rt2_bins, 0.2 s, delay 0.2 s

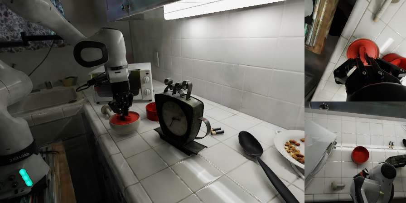R 387 -51 62, -1 0 -100, 87 49 -1, 24. Camera 170 -694 381, 45 81 -37, 86 -51 -8

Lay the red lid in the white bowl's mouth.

0 128 128 128 128 128 128 243
